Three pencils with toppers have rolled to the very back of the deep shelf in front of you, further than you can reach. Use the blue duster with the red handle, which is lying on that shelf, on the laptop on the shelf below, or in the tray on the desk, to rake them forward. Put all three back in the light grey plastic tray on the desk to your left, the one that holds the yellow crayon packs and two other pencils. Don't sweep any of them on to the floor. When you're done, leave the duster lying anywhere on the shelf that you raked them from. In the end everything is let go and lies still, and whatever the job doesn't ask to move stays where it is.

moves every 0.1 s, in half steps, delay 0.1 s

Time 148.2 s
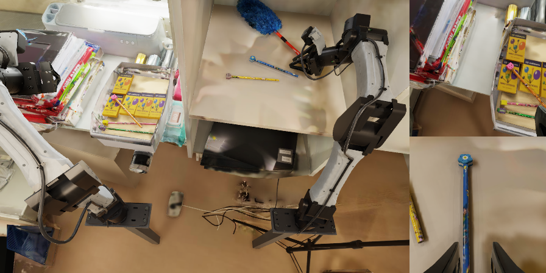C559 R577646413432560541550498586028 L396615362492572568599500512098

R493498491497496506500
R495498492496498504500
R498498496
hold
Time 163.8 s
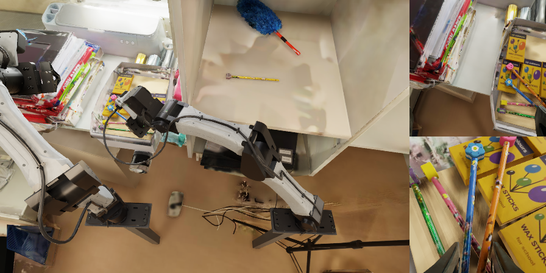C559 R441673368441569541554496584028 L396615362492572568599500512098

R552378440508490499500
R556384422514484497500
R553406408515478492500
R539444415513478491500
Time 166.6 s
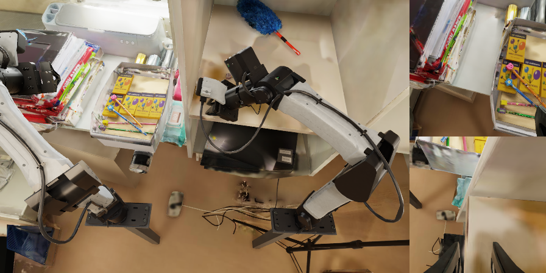C559 R504646362439575526512477597028 L396615362492572568599500512098

R551478507499478510500
R547476511499478512500
R537474504499478512500
R540478516501480512500
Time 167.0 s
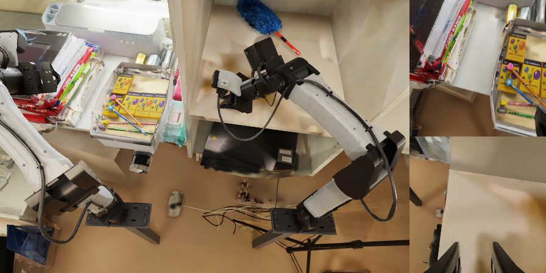C559 R516645370436574523509478597028 L396615362492572568599500512098

R538486518499478512500
R529488509499480512500
R536488516499482514500
R538486518500482516500
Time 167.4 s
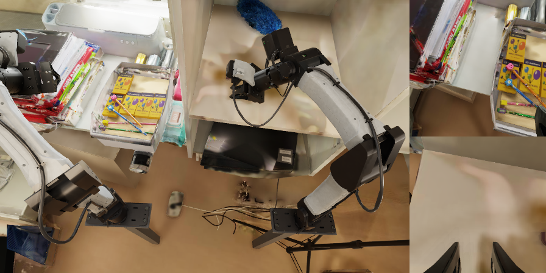C559 R524645378434572522509478597028 L396615362492572568599500512098

R529482511500482516500
R534486517502482518500
R536486518502482518500
R525484511502482518500
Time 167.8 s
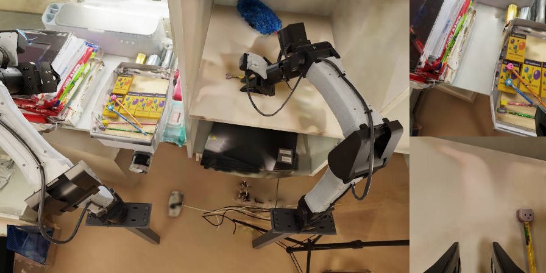C559 R532645386430568522508477597028 L396615362492572568599500512098

R532486517502484520500
R536486516502484520500
R527484511502484520500
R532486515504486520500
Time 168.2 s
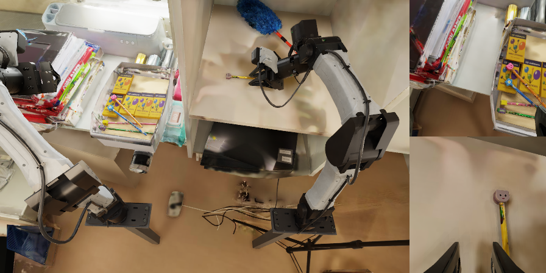C559 R540646393427564522508475597028 L396615362492572568599500512098

R527486509504486522500
R525484511504486522500
R512482499502486518500
R508482495502488518500
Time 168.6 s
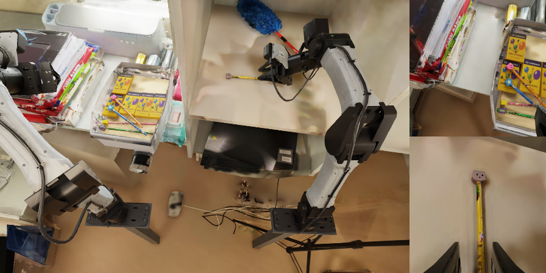C559 R548647400423560523508473596028 L396615362492572568599500512098

R503482490502488518500
R503482492502488518500
R503484494500490516500
R503484492500492516500
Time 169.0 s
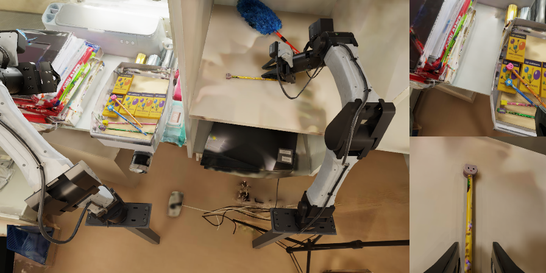C559 R551647403421557523508471595028 L396615362492572568599500512098

R501484488499492514500
R499482488499492514500
R499482490499492514500
R497484490497492514500
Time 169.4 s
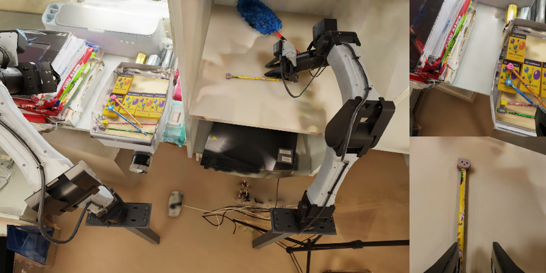C559 R554647405420555524508470595028 L396615362492572568599500512098

R492484485497492514500
R488484481497492512500
R486482477497492512500
R488484479497492512500
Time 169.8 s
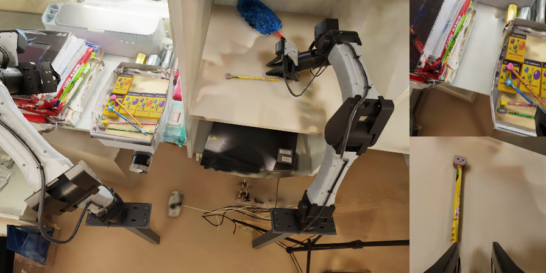C559 R555647406419554524508470595028 L396615362492572568599500512098

R486484479497492512500
R488484479495492511500
R488484479495494511500
R488484479495494511500
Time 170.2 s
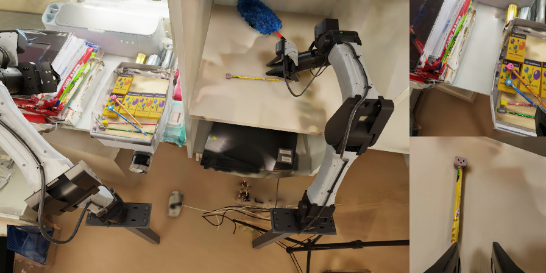C559 R555647406419553524508469595028 L396615362492572568599500512098

R488484479495494511500
R488486479495494511500
R488484479495494511500
R488484479495494511500
R488484479497494510500
R471498477485496508500
R457514472472496505500
R447528471464498502500
R440538468460500498500
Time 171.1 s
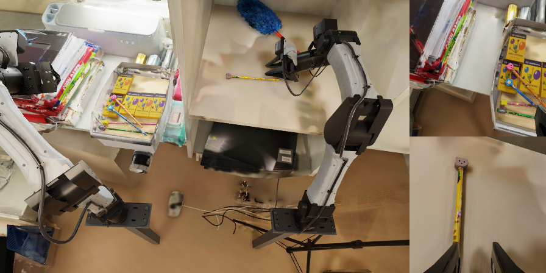C559 R553648405419554522508474596028 L396615362492572568599500512098

R453540471466500500500
R471538473474500501500
R486542477482500502500
R490544479486500501500
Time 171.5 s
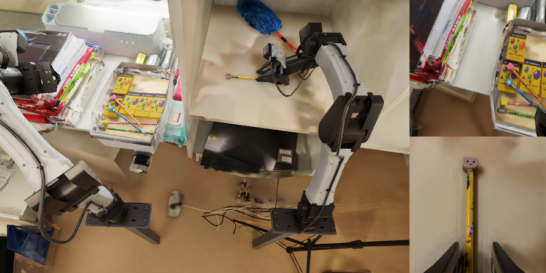C559 R548654404419557515508485599028 L396615362492572568599500512098

R490538479488498499500
R492536479488498497500
R494536479485498495471
R494536479485498493471
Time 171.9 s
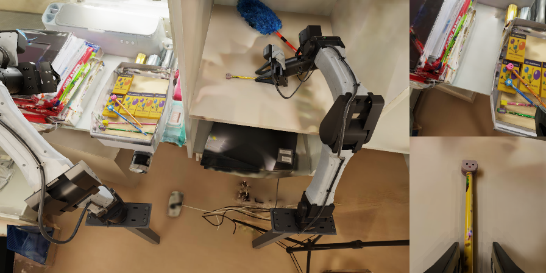C559 R547654404417554516509485598019 L396615362492572568599500512098

R496534478487498493489
R496534478487498491495
R496534478487498491495
R496534478487498491495
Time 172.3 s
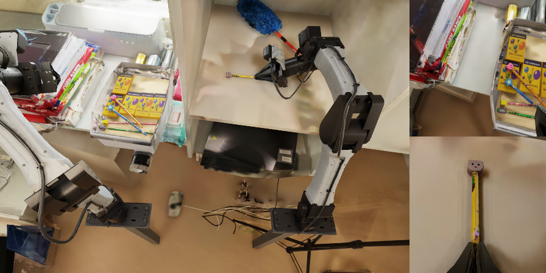C559 R547654404417554516509485598005 L396615362492572568599500512098

R496534478487498491495
R496534478487498491495
R498512482491498493495
R499492486493498495495
R501474488498498496495
R501460492502498498495
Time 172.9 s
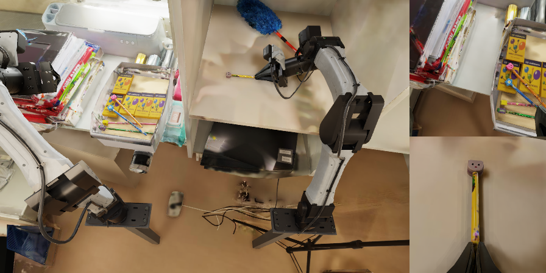C559 R547654404418555516509485598005 L396615362492572568599500512098

R499452492504498502495
R497444492505496506495
R497448490505496508495
R497456488503496510495
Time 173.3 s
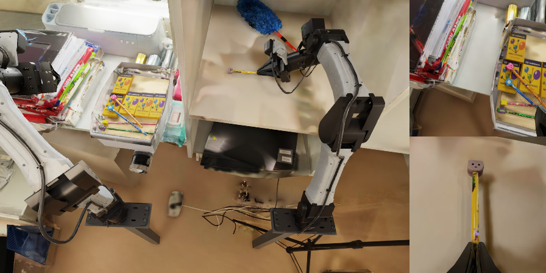C559 R548649405420557518509482598005 L396615362492572568599500512098

R494466484501496510495
R493468487501496510495
R493468487501496510495
R493470487501496510495
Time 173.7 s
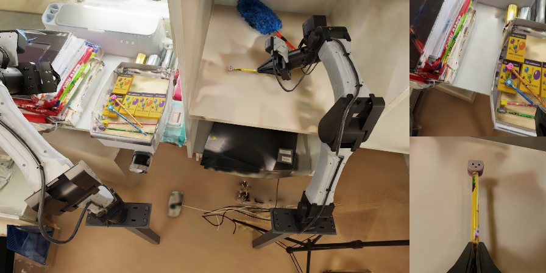C559 R548647405420557518509481598005 L396615362492572568599500512098

R493472487501496510495
R493474487501496510495
R493474487501494510495
R493474487501496510495
R493474487501496510495
R493474489501496510495
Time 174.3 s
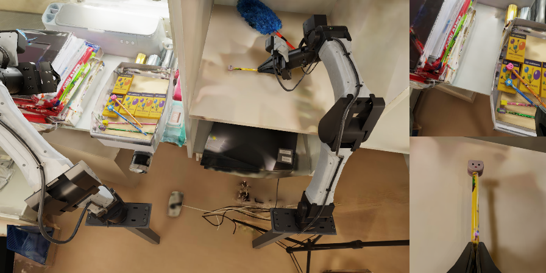C559 R548647405420557518509481598005 L396615362492572568599500512098

R493474489501496510495
R493474489501496510495
R493474487501496510495
R493474489501496510495
R493474487501496510495
R480472462498492504495
R465468435498490498495
R465466429498490498495
R456458408498490496495
R454450402499490494495
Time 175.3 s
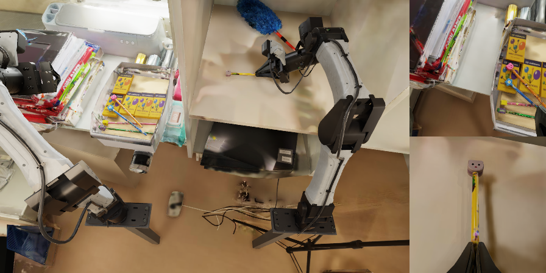C559 R545648401422560515506484598005 L396615362492572568599500512098

R463452411500492496495
R461456412499492494495
R462466407497492492495
R467472415495494494495
